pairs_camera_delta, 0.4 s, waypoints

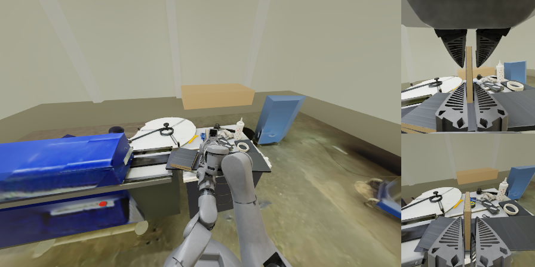R 43 67 694, -2 -3 100, 100 9 2, 39. L 33 132 718, 2 -55 83, 99 10 4, 20. Base. Camera 682, 1 -82 -57

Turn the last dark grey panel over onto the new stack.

R: position x=-4 y=+2 z=-35 rotation rx=-0.3 ry=-0.6 rz=+0.1 grip=+13 | L: position x=-1 y=+0 z=+0 rotation rx=-0.1 ry=+0.7 rz=-0.6 grip=-20 | base forward=+0 left=+0 turn_left=+0.0
